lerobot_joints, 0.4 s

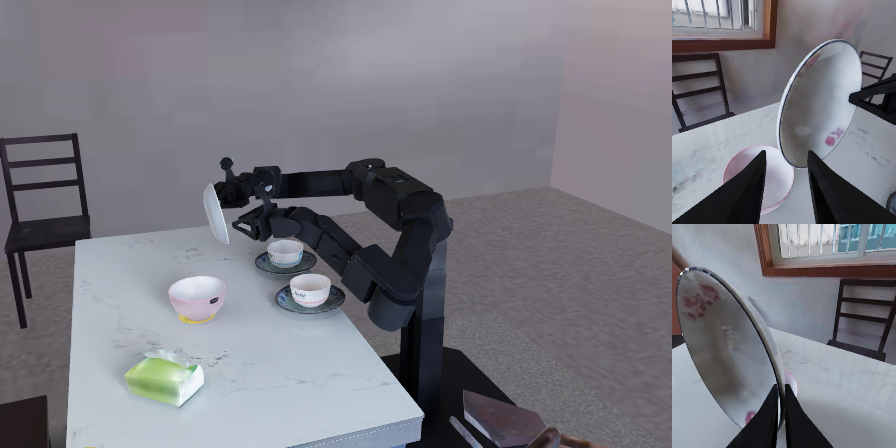R joints -78 39 66 -113 -83 -34 27, 640 -61 264, 78 61 -14, 60 -79 -11, 5. L joints 71 -50 -54 118 85 24 -32, 604 123 271, 75 -65 -14, -64 -76 11, 33. Torso joints 180. Base. Camera 904 1687 841, -32 -88 -34, -94 34 0
{"right_j1.pos": -78.4, "right_j2.pos": 39.4, "right_j3.pos": 65.7, "right_j4.pos": -113.4, "right_j5.pos": -82.8, "right_j6.pos": -34.4, "right_j7.pos": 26.9, "right_grip.pos": 5, "left_j1.pos": 71.0, "left_j2.pos": -50.4, "left_j3.pos": -54.3, "left_j4.pos": 118.4, "left_j5.pos": 84.8, "left_j6.pos": 24.3, "left_j7.pos": -31.5, "left_grip.pos": 33, "t1.pos": 179.9, "forward.pos": 0.0, "left.pos": 0.0, "turn_left.pos": 0.0}

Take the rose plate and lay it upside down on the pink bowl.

{"right_j1.pos": -78.4, "right_j2.pos": 39.4, "right_j3.pos": 65.7, "right_j4.pos": -113.4, "right_j5.pos": -82.8, "right_j6.pos": -34.4, "right_j7.pos": 26.9, "right_grip.pos": 0, "left_j1.pos": 71.0, "left_j2.pos": -48.1, "left_j3.pos": -54.9, "left_j4.pos": 114.8, "left_j5.pos": 83.2, "left_j6.pos": 23.4, "left_j7.pos": -31.2, "left_grip.pos": 34, "t1.pos": 179.9, "forward.pos": 0.0, "left.pos": 0.0, "turn_left.pos": 0.0}
